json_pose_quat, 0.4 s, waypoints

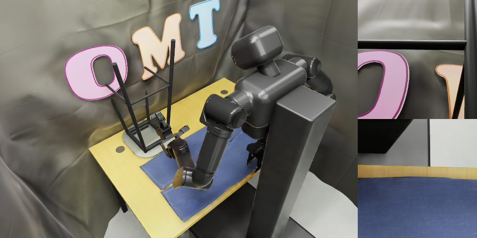R 27 -46 34, 0 41 -91, 100 -1 0, 42. L 447 273 336, 71 0 71, 71 0 -71, 70. Camera -491 762 1208, 62 -42 -66, -61 -79 -7
{"right": {"position": [0.027, -0.046, 0.034], "rotation": [0.147, -0.696, -0.687, -0.148], "gripper": 0.042}, "left": {"position": [0.447, 0.273, 0.336], "rotation": [0.655, -0.269, 0.271, -0.652], "gripper": 0.070}}

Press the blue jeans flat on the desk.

{"right": {"position": [0.029, -0.047, 0.023], "rotation": [0.146, -0.697, -0.686, -0.148], "gripper": 0.000}, "left": {"rotation": [0.653, -0.272, 0.271, -0.653]}}
